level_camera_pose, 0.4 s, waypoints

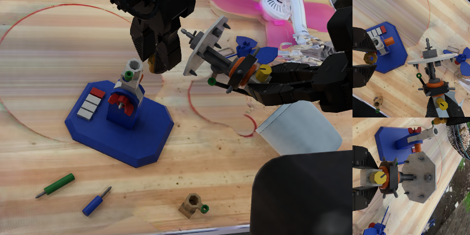R 292 670 496, -56 73 39, 57 0 82, 30. L 94 598 467, 15 98 10, 70 -3 -71, 24. Camera 850, 18 84 51, 98 -21 0
R573668374444573539557500582030 L523649367515598510570497429024

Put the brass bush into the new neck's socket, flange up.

R573668374444573539557500582018 L517654373510599514581500441012
